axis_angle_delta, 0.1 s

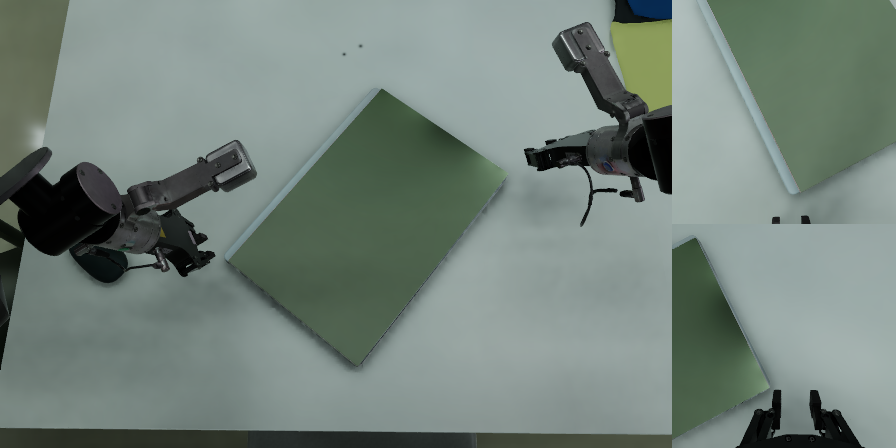R 525 -243 86, 42 25 -87, 41 -91 -6, 27. L 381 221 77, 15 -27 -95, -88 -47 -1, 20. Camera 138 4 864, 33 4 -94, 3 -100 -4

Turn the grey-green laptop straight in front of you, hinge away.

right position: 0.7 0.8 -0.2; rotation: -0.33 0.75 0.57 2.7; gripper: 1.6
left position: -0.7 -0.7 -0.3; rotation: 0.36 0.40 -0.85 4.6; gripper: 1.2
